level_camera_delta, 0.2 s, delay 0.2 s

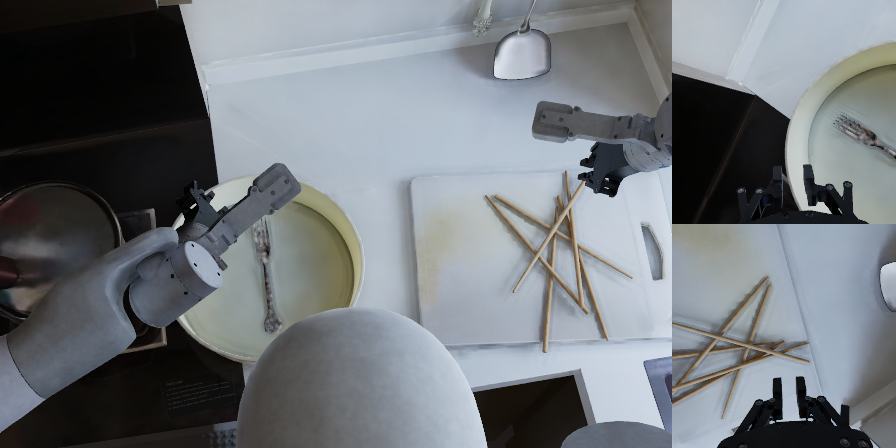R 347 1008 544, -20 94 29, 20 -26 95, 13. L -163 1006 486, 2 71 71, 62 54 -56, 20. Camera 1196, 0 91 42, 100 0 0

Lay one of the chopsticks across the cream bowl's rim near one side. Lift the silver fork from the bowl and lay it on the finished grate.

R495513496490471483499 L510505492484523522501
